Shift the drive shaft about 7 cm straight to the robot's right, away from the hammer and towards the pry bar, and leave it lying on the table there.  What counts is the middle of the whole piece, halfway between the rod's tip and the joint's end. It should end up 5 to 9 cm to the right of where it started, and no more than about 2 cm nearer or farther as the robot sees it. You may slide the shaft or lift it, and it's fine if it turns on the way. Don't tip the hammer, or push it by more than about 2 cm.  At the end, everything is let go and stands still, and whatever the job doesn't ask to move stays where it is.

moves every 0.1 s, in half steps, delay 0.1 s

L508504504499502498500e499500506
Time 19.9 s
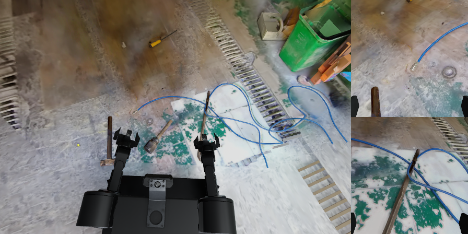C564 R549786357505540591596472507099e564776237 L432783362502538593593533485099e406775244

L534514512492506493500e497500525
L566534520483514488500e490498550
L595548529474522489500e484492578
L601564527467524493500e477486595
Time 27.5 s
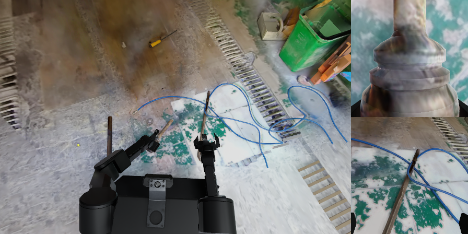C564 R549786357505540591596472507099e564776237 L463845359512598518584500445075e410759302

L561498491
L566498490
L564502489
L549504488
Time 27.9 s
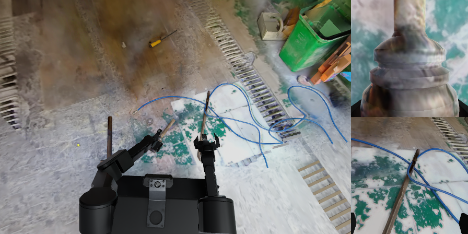C564 R549786357505540591596472507099e564776237 L469844359512597519584500446075e413759302

L536508488
L529510488
L529512488
L530510487
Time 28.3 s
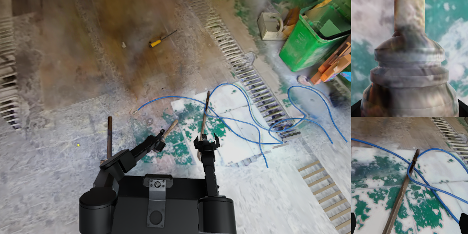C564 R549786357505540591596472507099e564776237 L473844359513597519584499446075e416760303

L533512485
L535512486
L536512485
L531510484
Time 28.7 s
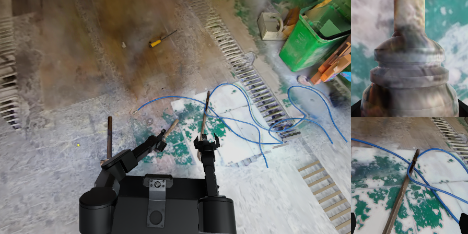C564 R549786357505540591596472507099e564776237 L475844359513597519585500447075e418760303

L526510485
L523510485
L523510485
L522510486
L523510485
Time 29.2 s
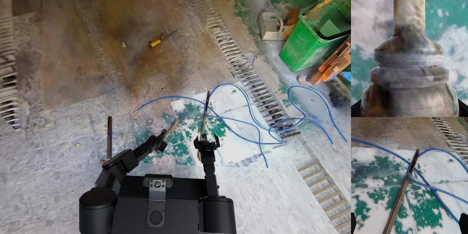C564 R549786357505540591596472507099e564776237 L476844359513597519584500446075e419760303

L521508484
L516506488
L508504491
L499504496
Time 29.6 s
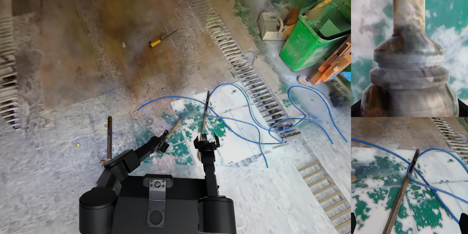C564 R549786357505540591596472507099e564776237 L479845358513597518583499445075e421761304

L495504496
L493504498
L495504496
L495504496
L495504496
L495504496
L495504496
L495502496
L494502499
hold
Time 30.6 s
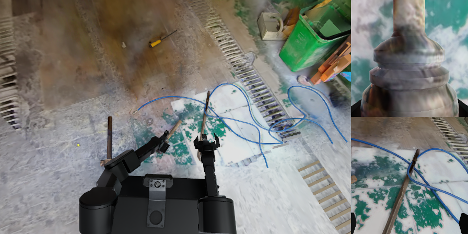C564 R549786357505540591596472507099e564776237 L479845357513597518583499445075e421761303

L496500501
L496500501
L496500501
L496500501
L496500501
L496500501
L496500501
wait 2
L498506501
L500512500
L496516501
L498516501
L502512499500498503526
L504508499500498503526
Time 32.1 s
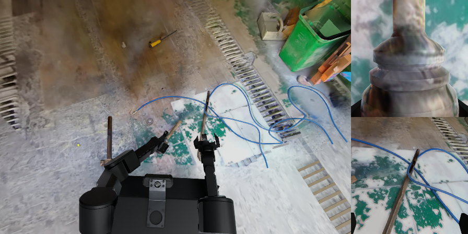C564 R549786357505540591596472507099e564776237 L478847357513597519583499444075e421761304

L506506498498500501523
L494530472492500503506
L482548456489498506500
L481550452488498507500
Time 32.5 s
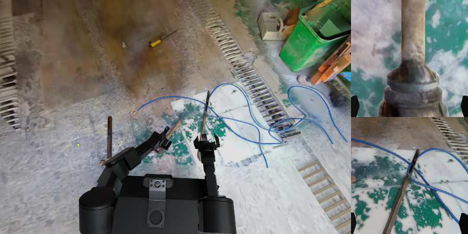C564 R549786357505540591596472507099e564776237 L481841363516596524583500444099e422759306

L483542461490498507500
L485502474494500505500
L491464482
L495422486
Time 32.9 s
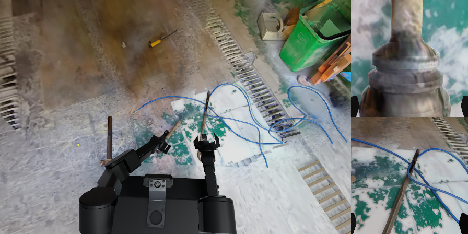C564 R549786357505540591596472507099e564776237 L480844357513598518584499445099e421761303

L478406487
L478400484506502498500
L485400484505502496500
L491436492505502496500
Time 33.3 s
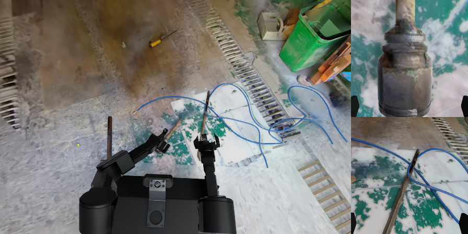C564 R549786357505540591596472507099e564776237 L478828353512598517583500445099e412759302

L493472500
L486496501
L484500502
L484500502
